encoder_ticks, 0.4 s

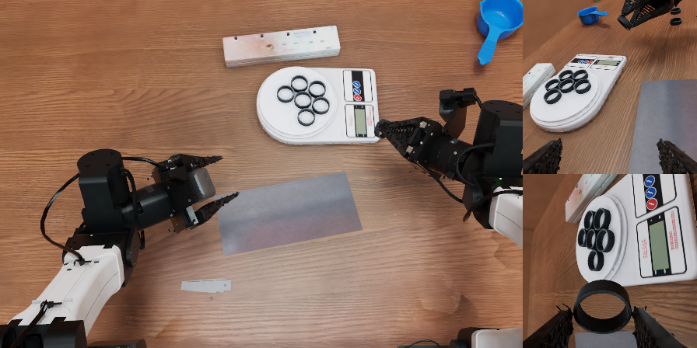R joints -4 89 35 14 -45 38, 370 -158 108, 59 65 -48, -4 -57 -82, 31. L joints 2 78 22 19 60 47, 283 113 140, 43 -85 -30, -90 -37 -23, 54. Camera 21 46 901, 33 1 -94, -2 -100 -1
2005,3063,2442,2209,1535,2486,31,2071,2935,2299,2265,2731,2581,54

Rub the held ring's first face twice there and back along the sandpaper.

2105,3218,2432,2663,1264,2877,0,2014,3273,2438,2733,2957,2196,59
